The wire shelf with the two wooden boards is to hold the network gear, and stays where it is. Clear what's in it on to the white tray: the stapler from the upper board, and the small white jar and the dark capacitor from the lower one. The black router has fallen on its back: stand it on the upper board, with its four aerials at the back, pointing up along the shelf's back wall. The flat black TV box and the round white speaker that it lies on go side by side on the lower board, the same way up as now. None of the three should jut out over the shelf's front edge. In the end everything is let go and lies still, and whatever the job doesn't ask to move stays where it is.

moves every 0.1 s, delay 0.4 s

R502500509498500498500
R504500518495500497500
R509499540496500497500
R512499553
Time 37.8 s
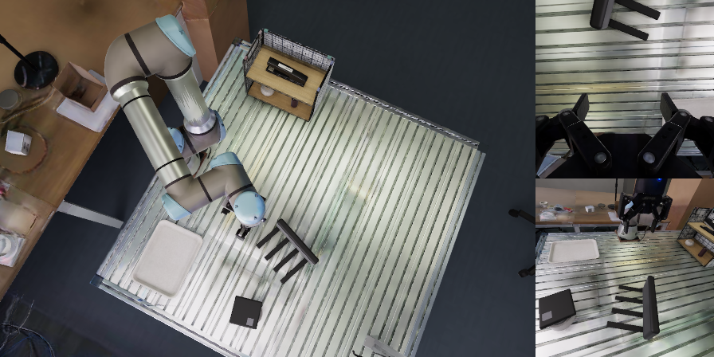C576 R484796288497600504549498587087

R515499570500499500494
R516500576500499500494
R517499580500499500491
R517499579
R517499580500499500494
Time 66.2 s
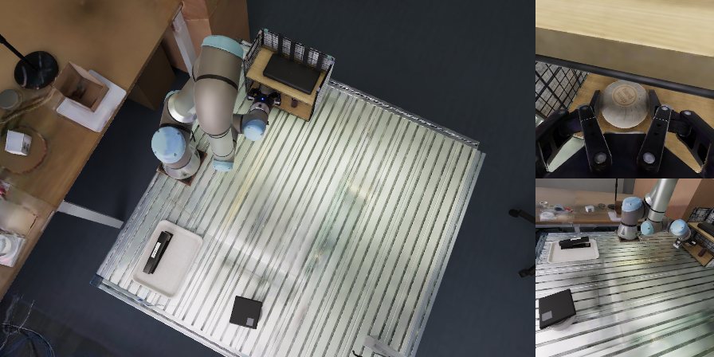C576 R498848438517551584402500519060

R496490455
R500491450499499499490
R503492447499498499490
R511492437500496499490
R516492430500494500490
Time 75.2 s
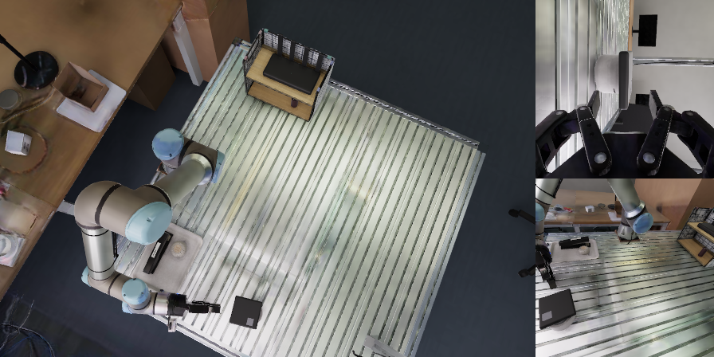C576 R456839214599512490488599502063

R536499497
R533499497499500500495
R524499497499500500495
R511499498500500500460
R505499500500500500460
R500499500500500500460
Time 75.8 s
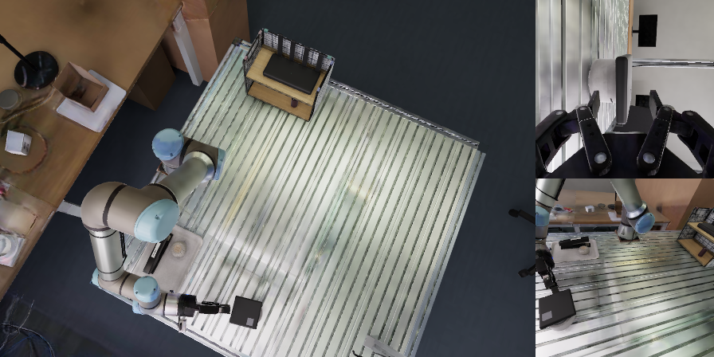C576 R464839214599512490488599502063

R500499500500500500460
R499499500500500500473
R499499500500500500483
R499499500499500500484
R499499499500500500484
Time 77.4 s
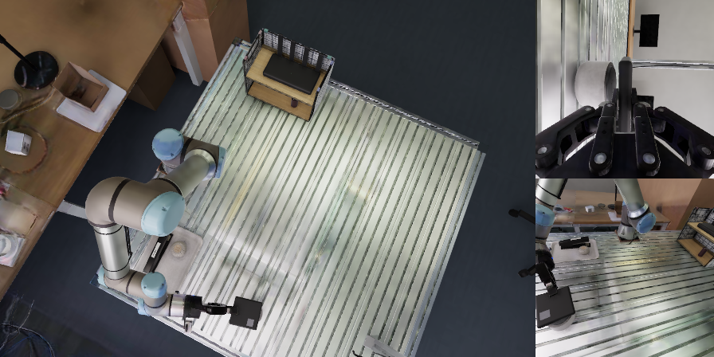C576 R470835213599514490486599501017

R550504560500480501490
R545504567500479502490
R541505571500479502490
R532504575499480502490
R528505577499480501490
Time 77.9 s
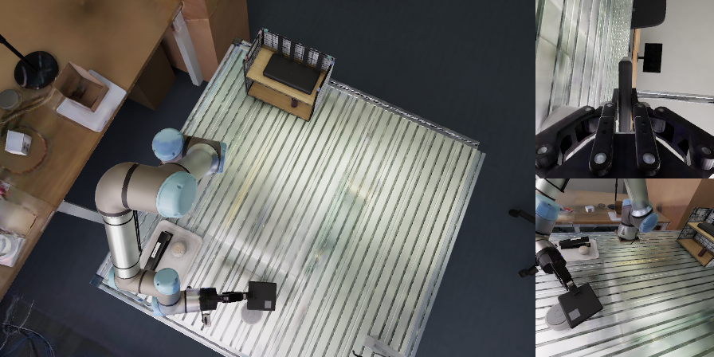C576 R486829229598519510481598498017

R520504579500481501490
R516505581500481501490
R509504582500482501490
R506504582499482501490
R501504581499483501490
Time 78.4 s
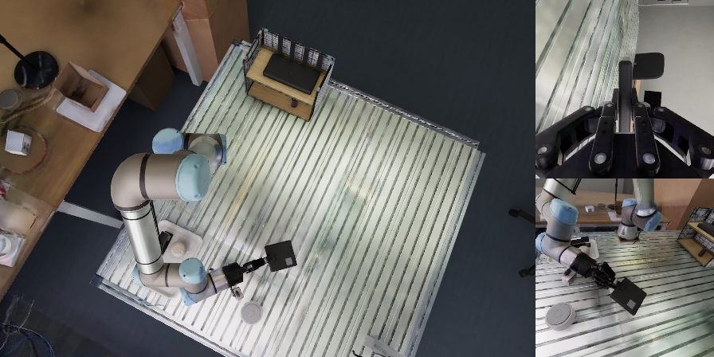C576 R502831262589522540480598491017

R498504582499484501490
R493504581499485501490
R490503581499485501490
R487503581499486501490
R485503581499486501490
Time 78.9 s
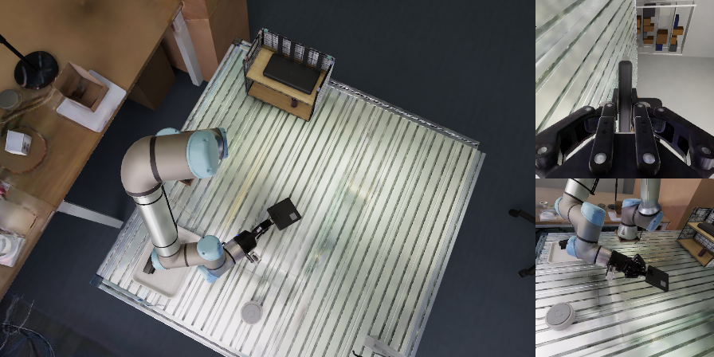C576 R506833299574523563482597485017

R483503580499487500490
R481503579499487500490
R479503578500487500490
R477503578499487501490
R476503577499488501490
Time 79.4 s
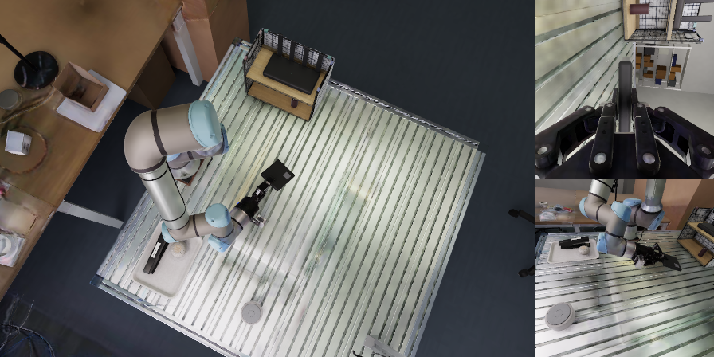C576 R501835335558526577485597480017

R475503577499488501490
R479505578500488500490
R484506580500486500490
R495507573500487500490
R502507566500487500490
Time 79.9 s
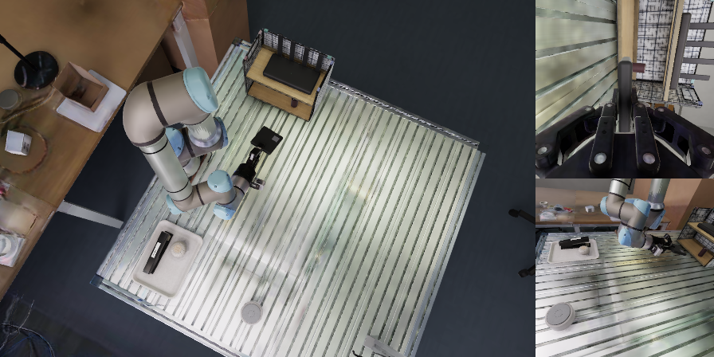C576 R492836367543527586488596476017

R506507547500491500490
R507505532500493500490
R505503513500497501490
R502501506
hold
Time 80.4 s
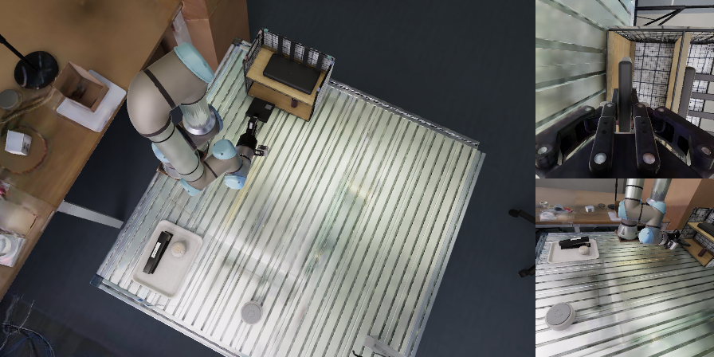C576 R487839403523528593494596473017

hold
hold
R503501507
R506501514
R514501531
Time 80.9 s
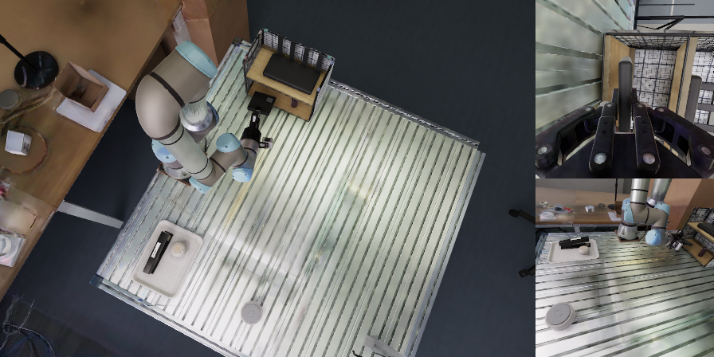C576 R489840409519528594494596473017

R519501541
R520502546
R518502540
R514504533
R512504528
R509505519
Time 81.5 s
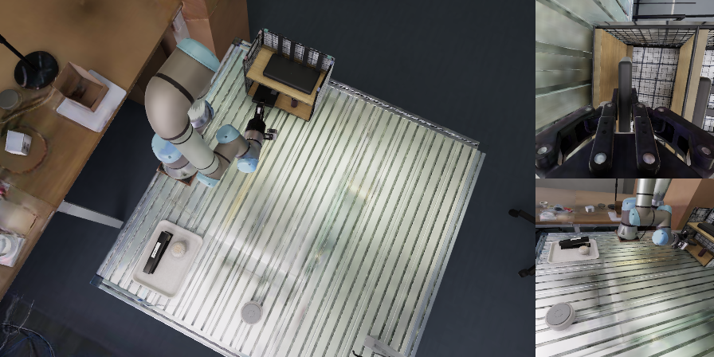C576 R493840418519528594495596473016

R506504513
R503503506500500500515
R501501503500500500515
R500500500500500500515
R500500500500500500507
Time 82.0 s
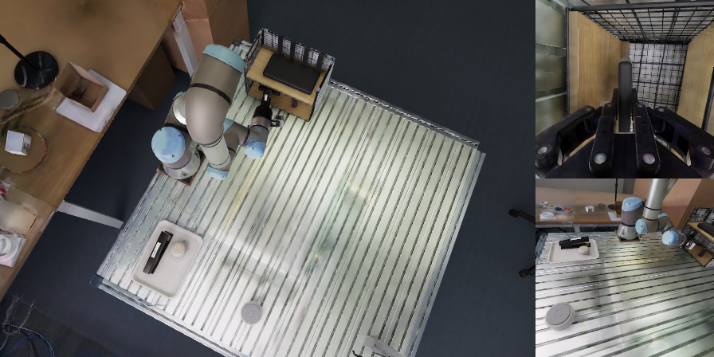C576 R500842432519528594494596473016

R500502499497500500500
R500504498493500501500
R497504495490500502500
R495503493488500503500
R494501490489500502500
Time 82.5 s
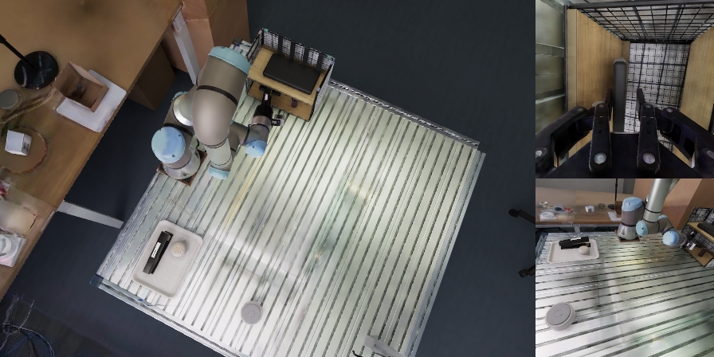C576 R501842433519528594494596472031

R494501489490500502500
R491500483494500501500
R489499478496500501500
R489499478
R491499482
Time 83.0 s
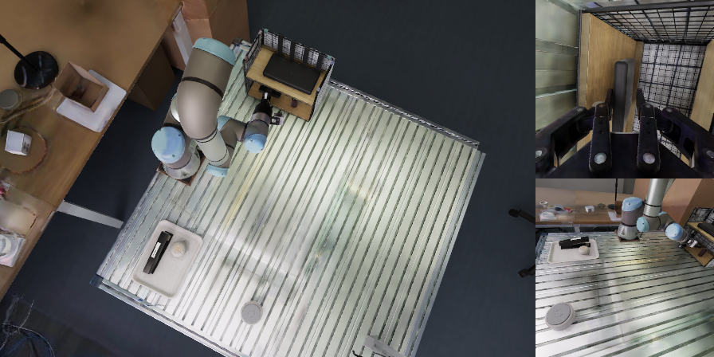C576 R500844431518542589491591459031

R495500490
R498500495
hold
hold
R499499492501500501500
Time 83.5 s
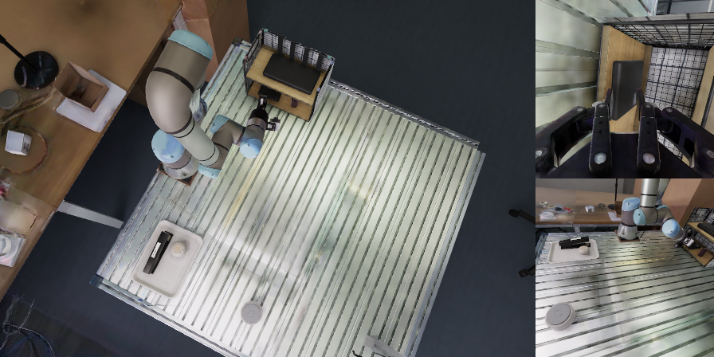C576 R495844422518547586490588454031

R498497484501501502500
R504495479502506509500
R509495481502510515500
R518497486504516526507
R523498489505520531507
R527498491507524537512
